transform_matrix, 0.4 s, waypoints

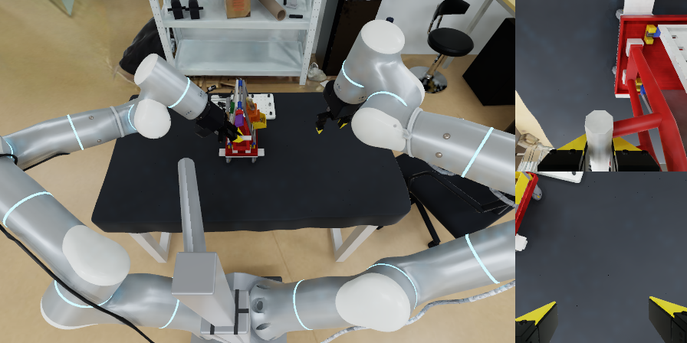R 527 -292 256, 18 8 -98, 35 -94 -1, 76. L 525 14 201, 1 -64 -77, 100 2 0, 16. Camera -115 -42 965, 55 -1 -84, 1 -100 2
right matrix: 0.921 0.347 0.177 0.527 0.338 -0.938 0.076 -0.292 0.192 -0.010 -0.981 0.256; gripper: 0.076
left matrix: -0.016 1.000 0.011 0.525 0.766 0.019 -0.643 0.014 -0.643 -0.002 -0.766 0.201; gripper: 0.016

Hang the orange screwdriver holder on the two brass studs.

right matrix: 0.950 0.263 0.168 0.522 0.259 -0.965 0.047 -0.313 0.174 -0.001 -0.985 0.254; gripper: 0.075
left matrix: -0.033 0.999 0.023 0.538 0.766 0.040 -0.641 0.009 -0.642 -0.003 -0.767 0.200; gripper: 0.000
